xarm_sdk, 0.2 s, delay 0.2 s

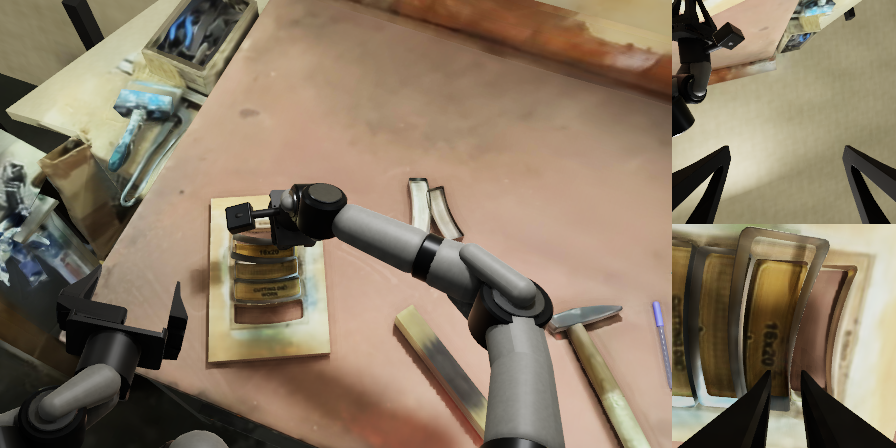R 471 109 32, -4 26 -96, 98 19 1, 23. L 278 251 326, 93 -2 -36, 12 96 26, 89. Camera 29 18 999, 44 0 -90, 1 -100 1
right.set_servo_cartesian([471.5, 108.7, 31.6, 179.3, -15.2, 101.1])
right.set_gripper_position(213)
left.set_servo_cartesian([278.1, 250.9, 326.0, 144.2, 63.4, 139.9])
left.set_gripper_position(839)

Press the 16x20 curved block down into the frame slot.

right.set_servo_cartesian([468.6, 135.8, 42.4, 179.7, -15.6, 96.2])
right.set_gripper_position(209)
